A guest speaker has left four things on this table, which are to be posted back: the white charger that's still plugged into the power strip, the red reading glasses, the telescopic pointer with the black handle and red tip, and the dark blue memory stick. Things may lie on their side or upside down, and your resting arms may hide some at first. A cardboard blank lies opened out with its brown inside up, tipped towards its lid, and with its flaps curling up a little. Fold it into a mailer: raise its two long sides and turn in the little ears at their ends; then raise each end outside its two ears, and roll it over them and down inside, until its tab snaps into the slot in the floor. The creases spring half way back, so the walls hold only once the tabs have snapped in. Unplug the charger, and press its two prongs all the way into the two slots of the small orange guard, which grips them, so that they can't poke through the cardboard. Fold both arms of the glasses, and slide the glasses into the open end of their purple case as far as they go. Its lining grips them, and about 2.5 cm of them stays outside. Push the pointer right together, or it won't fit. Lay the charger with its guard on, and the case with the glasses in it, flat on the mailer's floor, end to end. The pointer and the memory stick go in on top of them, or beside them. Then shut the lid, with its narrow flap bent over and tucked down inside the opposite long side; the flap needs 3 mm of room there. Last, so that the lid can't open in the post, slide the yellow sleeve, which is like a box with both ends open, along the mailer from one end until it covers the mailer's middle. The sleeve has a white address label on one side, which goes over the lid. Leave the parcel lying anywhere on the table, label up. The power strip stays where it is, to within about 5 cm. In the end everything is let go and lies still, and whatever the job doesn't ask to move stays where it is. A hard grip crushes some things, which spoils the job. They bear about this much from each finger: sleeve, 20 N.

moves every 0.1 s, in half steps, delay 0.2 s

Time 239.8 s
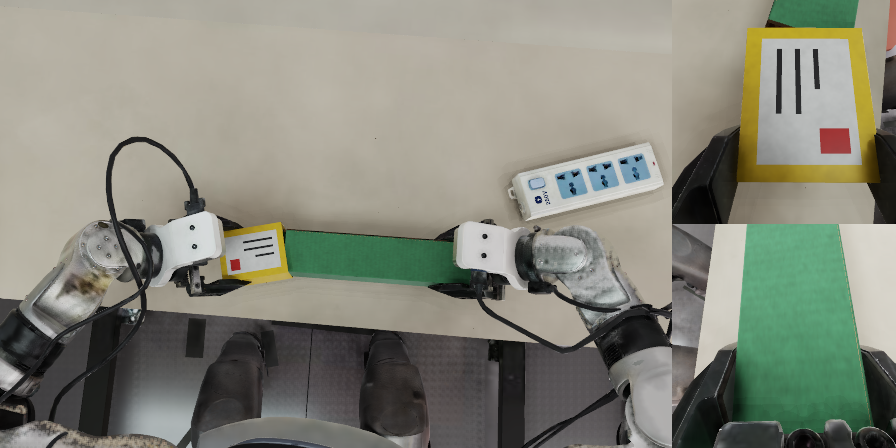C579 R530703277425566505508501600051e571650236 L476702279575566507513496401060e419667236

R497500496 L516502500500526498500
R496500497 L520500497498522498500
R494498497 L521498493498518498500
R494500499 L519498493498510498500
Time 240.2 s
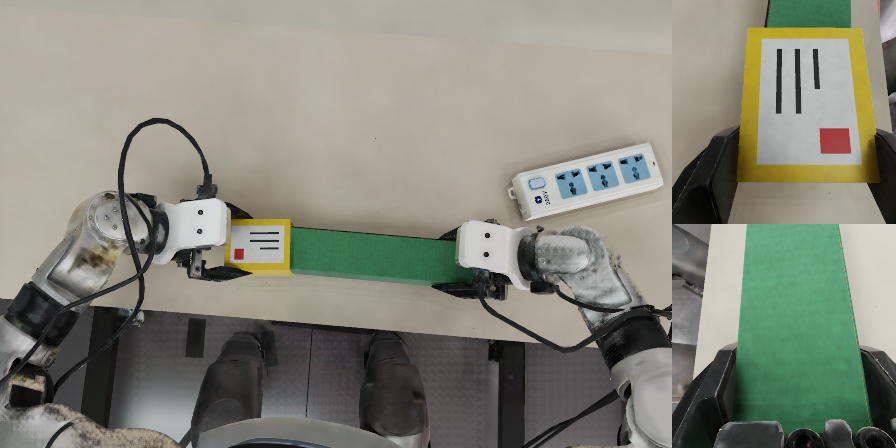C579 R531703277426567505509502600051e571650236 L478702281575566496498496400060e422669242

L516500498
L518498498
L518498496
L512498496
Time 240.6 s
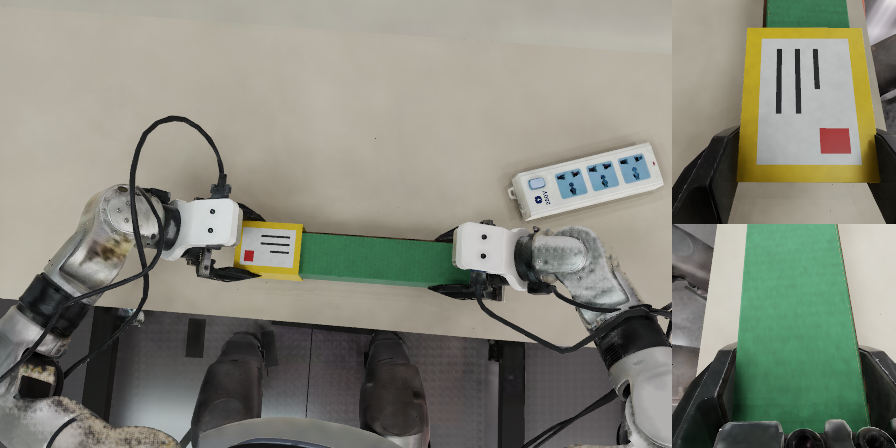C579 R529703277425566504507502600051e571650236 L481702280576565491492495400060e424670244

L508498497
L504496497
L504496497
L504496497
